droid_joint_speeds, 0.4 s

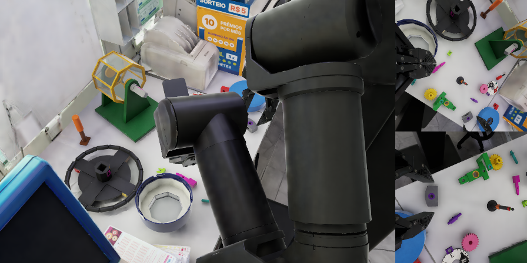R joints 16 -57 46 -137 -17 59 -1, 131 -143 40, 16 29 -94, 89 -46 1, 68. L joints 30 49 -2 -158 25 79 -13, 220 180 170, 27 -32 -91, -76 -65 0, 0. Camera -21 596 847, 27 -58 -77, -90 -43 0

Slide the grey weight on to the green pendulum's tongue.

[-0.06, 0.05, 0.06, 0.08, 0.06, -0.02, 0.05, 0.34, 0.00, 0.00, 0.00, 0.00, 0.00, 0.00, 0.00, 1.00]
